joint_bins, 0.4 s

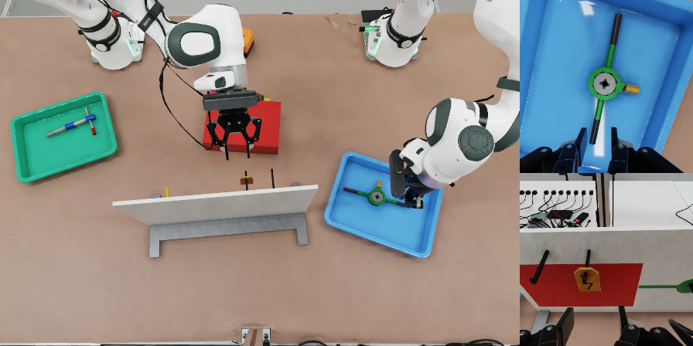R joints 14 19 39 -114 -87 137 108, 517 -33 241, 77 7 -64, 9 -100 0, 52. L joints 3 20 -12 -119 7 139 82, 582 449 101, -1 0 -100, -100 8 1, 30. Camera 850 35 1043, -33 -1 -94, 0 100 -1

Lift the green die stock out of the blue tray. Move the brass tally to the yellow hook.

134 135 124 133 114 123 137 147 129 136 126 129 132 134 140 84
